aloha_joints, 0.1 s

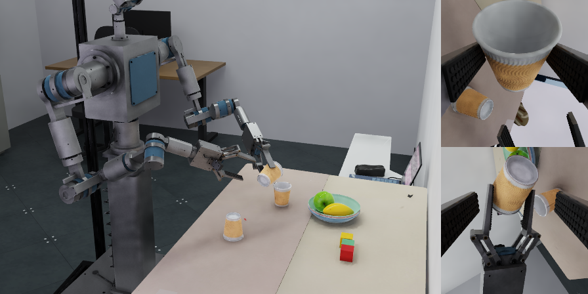R joints 108 -87 -83 -103 47 73 66, 543 -131 211, 68 61 -42, -51 -2 -86, 76. L joints -111 -93 143 -95 -7 48 -103, 605 -72 183, 57 -67 -46, 34 -32 88, 63. Camera 1023 -1745 906, -32 88 -34, 94 34 0
[-1.942, -1.626, 2.500, -1.658, -0.114, 0.842, -1.798, 0.67, 1.886, -1.514, -1.449, -1.801, 0.823, 1.276, 1.159, 0.82]

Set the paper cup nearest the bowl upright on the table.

[-2.029, -1.617, 2.612, -1.572, -0.049, 0.872, -1.679, 0.65, 2.066, -1.380, -1.469, -1.754, 0.903, 1.528, 1.063, 0.83]
